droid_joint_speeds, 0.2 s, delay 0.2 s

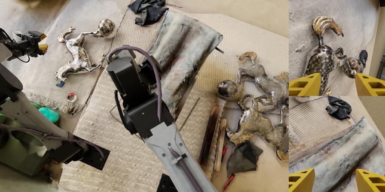R joints 51 96 78 -25 29 -20, 348 92 328, 78 22 -59, 59 -59 55, 48. L joints 59 138 97 -16 44 -43, 385 627 129, 80 -2 -60, 60 -4 80, 40. Camera 144 5 782, 24 10 -97, 37 -93 0

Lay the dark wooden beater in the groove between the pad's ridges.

[-0.79, -0.50, -0.35, -0.32, -0.77, 0.09, 0.48, 0.00, 0.00, 0.01, 0.00, 0.00, 0.00, 0.57]
